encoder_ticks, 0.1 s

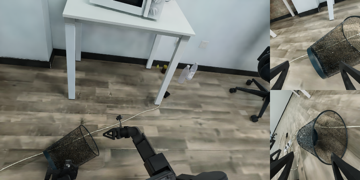R joints -26 2 3 -63 -55 23 61, 539 -57 266, 42 82 -40, 38 -56 -74, 71. L joints -5 -12 -4 106 -7 -3 -32, 438 235 287, 93 1 -38, -12 -94 -33, 99. Camera 7 260 1293, 56 -45 -70, -44 -88 21
1758,2073,2079,1335,1421,2314,2743,71,1990,1912,2005,3250,1969,2010,1679,99

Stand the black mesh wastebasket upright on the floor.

1730,2060,2082,1398,1401,2331,2745,70,1990,1912,2005,3250,1969,2010,1679,99
